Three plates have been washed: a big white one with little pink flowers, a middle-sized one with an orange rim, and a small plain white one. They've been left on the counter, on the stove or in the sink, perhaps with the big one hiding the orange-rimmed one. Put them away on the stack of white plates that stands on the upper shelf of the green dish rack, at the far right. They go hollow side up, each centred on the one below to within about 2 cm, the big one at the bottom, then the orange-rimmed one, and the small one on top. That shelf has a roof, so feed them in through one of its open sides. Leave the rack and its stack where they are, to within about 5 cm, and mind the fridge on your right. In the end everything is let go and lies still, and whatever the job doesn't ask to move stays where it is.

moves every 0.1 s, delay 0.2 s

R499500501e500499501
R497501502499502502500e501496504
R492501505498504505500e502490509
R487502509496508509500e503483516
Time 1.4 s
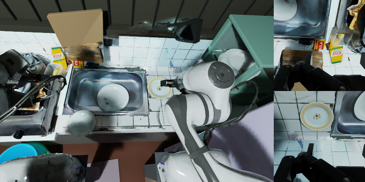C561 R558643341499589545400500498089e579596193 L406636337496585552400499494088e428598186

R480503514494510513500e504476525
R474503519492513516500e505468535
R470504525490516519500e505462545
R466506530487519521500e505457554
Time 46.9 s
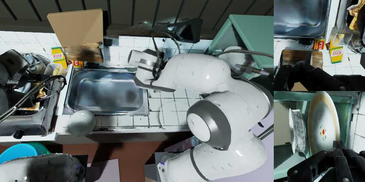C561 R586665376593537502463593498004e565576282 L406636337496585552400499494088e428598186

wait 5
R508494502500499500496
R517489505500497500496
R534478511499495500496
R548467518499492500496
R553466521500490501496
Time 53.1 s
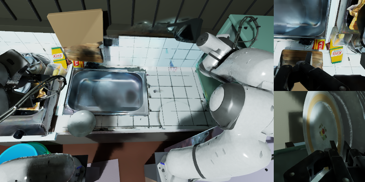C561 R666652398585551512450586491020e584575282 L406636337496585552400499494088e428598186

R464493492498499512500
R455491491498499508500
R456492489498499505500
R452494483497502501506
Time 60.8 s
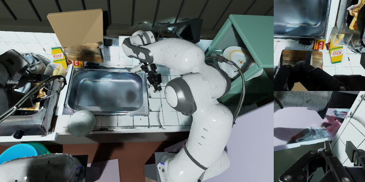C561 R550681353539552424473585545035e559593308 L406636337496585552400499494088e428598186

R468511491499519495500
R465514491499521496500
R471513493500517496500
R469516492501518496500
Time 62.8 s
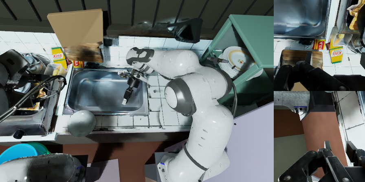C561 R498704338460551424522586546035e558592306 L406636337496585552400499494088e428598186

R475511483500517496500
R473513480500518496500
R470514481500520496500
R475512483500517497500
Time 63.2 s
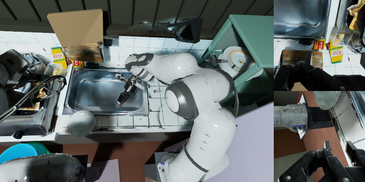C561 R487709335446551434532586540035e557589302 L406636337496585552400499494088e428598186

R474513481500518496500
R471514481500520497500
R476512483500516497500
R474514481501517497500
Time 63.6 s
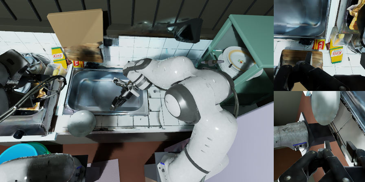C561 R477714332433551446539586533035e555588299 L406636337496585552400499494088e428598186

R472514482501518497500
R477512484502515497500
R479512483502514497500
R482511486502512498500
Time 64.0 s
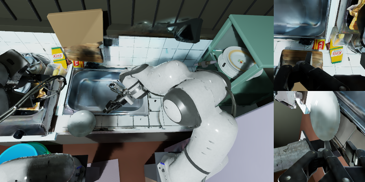C561 R467718328425552459546585524035e553587297 L406636337496585552400499494088e428598186

R484509488502511498500
R487509489502509498500
R489508491502508498500
R491507492502506499500
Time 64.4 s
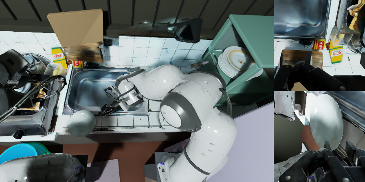C561 R461721326421553470550585517035e550587295 L406636337496585552400499494088e428598186

R493507492502505499500
R494508493502504499500
R494509493502503498500
R493509492502503498500
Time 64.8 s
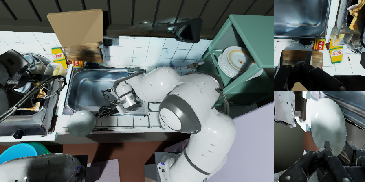C561 R458722325418553476551585514035e548587294 L406636337496585552400499494088e428598186

R494509493502502498500
R497508493
R499507494
R501506496
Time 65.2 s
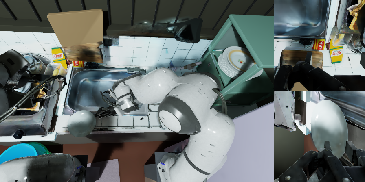C561 R456723324418553480552585512035e548587294 L406636337496585552400499494088e428598186

R501505496
R501505496
R501505496
R500503497
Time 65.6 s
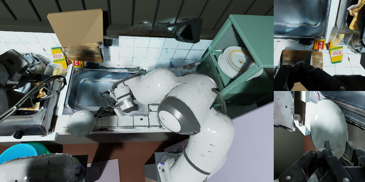C561 R456724324418554480552584512035e547587294 L406636337496585552400499494088e428598186

R501502498
hold
hold
hold
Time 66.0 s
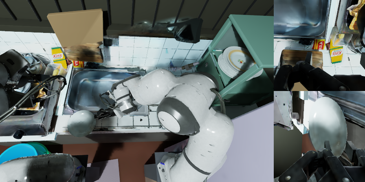C561 R456725322419555480553584514035e547587294 L406636337496585552400499494088e428598186

hold
hold
hold
hold
hold
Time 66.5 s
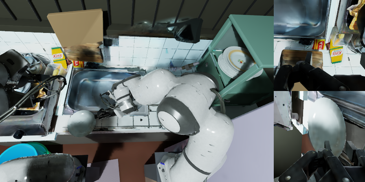C561 R456725323419555480553584514035e546587294 L406636337496585552400499494088e428598186

R498503499
R496507499
R493515498
R491522498
R491520500
R490520502
R489517504
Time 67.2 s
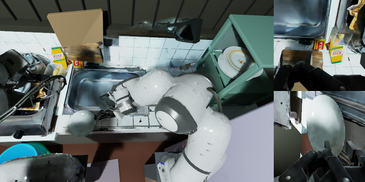C561 R455728321419555480553584514035e545589295 L406636337496585552400499494088e428598186

R487514504
R485512504
R487509504
R487506503
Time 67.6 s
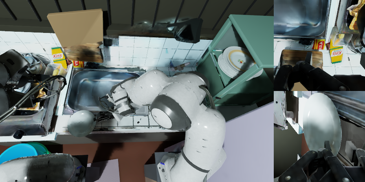C561 R453732320418554480552584513035e543592298 L406636337496585552400499494088e428598186

R488504503
R487503503
R488503503
R488503502
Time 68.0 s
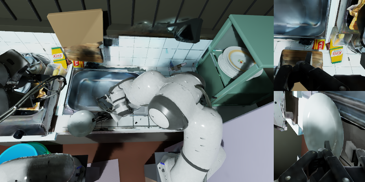C561 R451733320418554480552584514035e541593298 L406636337496585552400499494088e428598186

R489503502
R491503502
R492503502
R494503503
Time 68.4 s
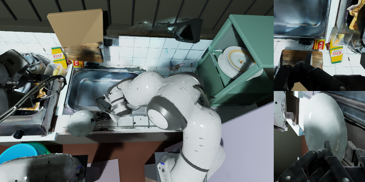C561 R449733320418554480552584514035e540594298 L406636337496585552400499494088e428598186

R494503503
R494503503
R494503503
R494503502
R496503501
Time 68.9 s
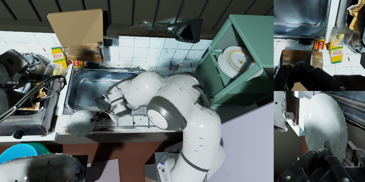C561 R448733320418554480552584514035e540594298 L406636337496585552400499494088e428598186

R498503500
R500503500
R501503500
R502503500
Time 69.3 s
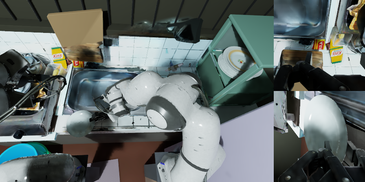C561 R447733320418554480552584515035e539594298 L406636337496585552400499494088e428598186

R502503500
R502503500499501500465
R502503500499501500465
R501502499499500500468
R500498501499500501478
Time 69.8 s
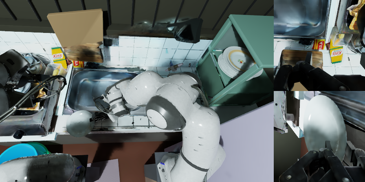C561 R447734320419555480553584514022e539595299 L406636337496585552400499494088e428598186

R499494502500500501487
R500494501500500501493
R501495500500500500493
R502496499500500500493
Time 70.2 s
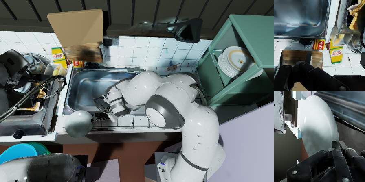C561 R447735320418554480553584513006e539596300 L406636337496585552400499494088e428598186

R502496499
R502496499
R502496499
R502497499
R502491498499500503494
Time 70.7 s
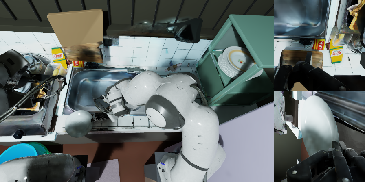C561 R446734321418554480553584513006e539595299 L406636337496585552400499494088e428598186

R502484498498499505494
R504472498497498510494
R506462499496497514494
R517462502496490512495
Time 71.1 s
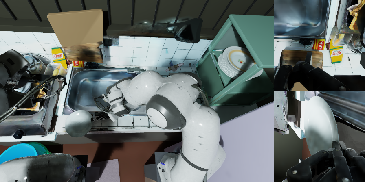C561 R446731321417551480550586513005e541594299 L406636337496585552400499494088e428598186

R526465504497484510496
R534469507497479506496
R538472509497476504496
R539475510497474503496
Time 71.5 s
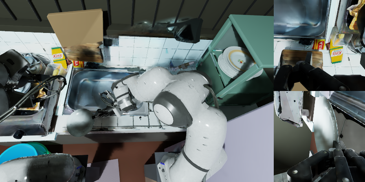C561 R451723322415543470541590515004e546592300 L406636337496585552400499494088e428598186

R537476511497473502496
R536478512497472502496
R536480513497472502496
R536482514497471501496
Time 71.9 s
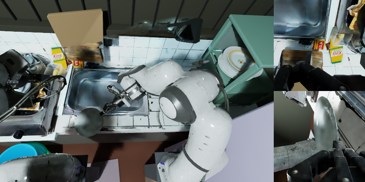C561 R464716326425542449534591524004e552590302 L406636337496585552400499494088e428598186

R537485515497471501496
R538487516496471501496
R538488516495471501496
R539488517495471501496
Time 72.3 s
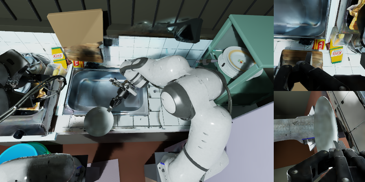C561 R478708330444543429525591534004e554593305 L406636337496585552400499494088e428598186

R540488518495471501496
R540487519496470501496
R541487520496470501496
R542487520496470502496
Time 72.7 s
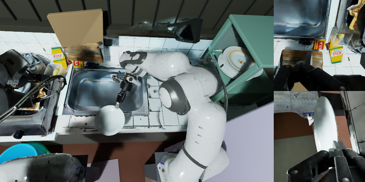C561 R490703334466542416516591538004e554597310 L406636337496585552400499494088e428598186

R542487520496470502496
R544487521496469502496
R544486521496469502496
R543485521495469501496
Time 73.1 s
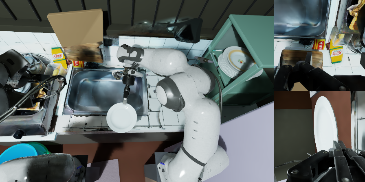C561 R503698338492542409505591541004e553603314 L406636337496585552400499494088e428598186

R542484521495470501496
R528490516495478501496
R528489516496478501496
R532488516495476501496
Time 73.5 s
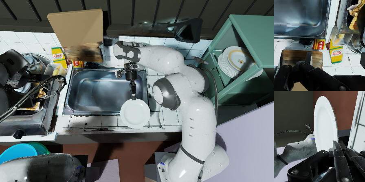C561 R516694344517541410494591541004e551607317 L406636337496585552400499494088e428598186

R527489513495480500496
R529487514495479500496
R533485515495478500496
R528487513495481500496
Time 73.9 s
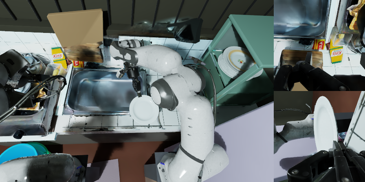C561 R524691347532541414488591539004e549608317 L406636337496585552400499494088e428598186

R531485513495480500496
R534482514495478500496
R530482511495481500496
R533479510495480500496
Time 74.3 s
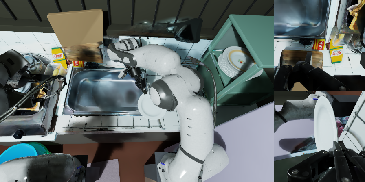C561 R535688353549540423480591535004e548608316 L406636337496585552400499494088e428598186

R537477509495478499496
R533479506495481499496
R535480507496480499496
R538481510497478500496
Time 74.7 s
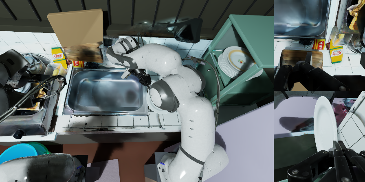C561 R543684357562539432476592530004e548605315 L406636337496585552400499494088e428598186

R535484509497480500496
R537483509497479500496
R540482510496477500496
R536485508496479501496
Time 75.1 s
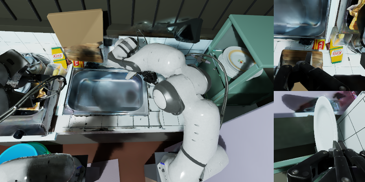C561 R552679361573538444472593525004e550599310 L406636337496585552400499494088e428598186

R538483508496479501496
R541482510496477500496
R537484509496480500496
R539483509496479500496
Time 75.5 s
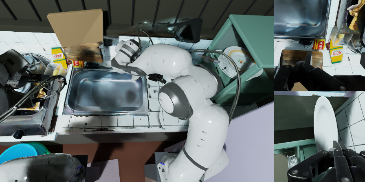C561 R564675366584537461468593518004e553591303 L406636337496585552400499494088e428598186

R540482510496477500496
R536484509496479500496
R534484508496480500496
R530485507496482500496
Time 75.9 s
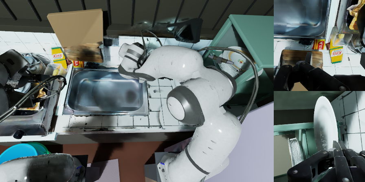C561 R574671370590537477465593512004e558585296 L406636337496585552400499494088e428598186

R527486507497484499496
R524488506497486499496
R520490506496487499496
R517491506496489499496
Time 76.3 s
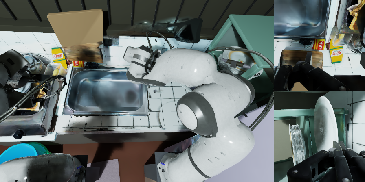C561 R582667373593537490464593507004e562579288 L406636337496585552400499494088e428598186

R515492505496490499496
R513492506496491499496
R513493506496492499496
R513493506497492499496
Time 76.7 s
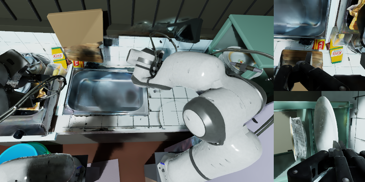C561 R585666374593536497464593504004e564577284 L406636337496585552400499494088e428598186

R512493506497493499496
R509494505496494499496
R506495504496496499496
R504496504496497499496
